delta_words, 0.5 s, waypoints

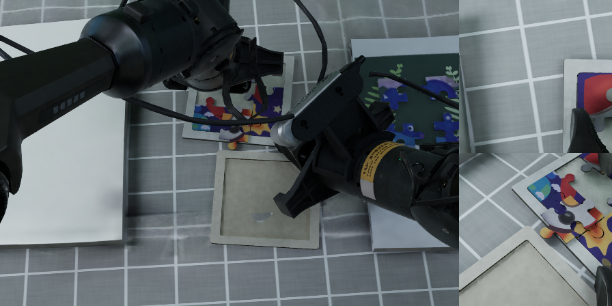R 49 695 343, -55 64 54, 71 1 71, 0. L -27 678 422, 4 92 39, 100 -1 -9, 33. Camera 711, -1 90 43, 100 2 0

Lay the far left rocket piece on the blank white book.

R right 0 L left 1 up 4 near 2 tipaway 0 open 3
